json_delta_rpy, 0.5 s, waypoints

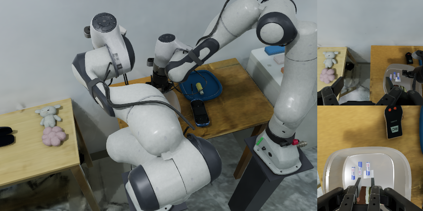R 389 136 118, 3 9 -100, -15 -98 -9, 23. L 354 361 413, 50 0 -87, 2 -100 1, 87. Camera -513 416 1164, 61 -19 -77, -30 -95 0

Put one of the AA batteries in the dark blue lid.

{"right": {"position": {"x": 3.8, "y": 7.6, "z": -81.8}, "rotation": {"roll": 0.0, "pitch": 0.0, "yaw": 0.1}, "grip": 0.28}, "left": {"grip": 1.00}}
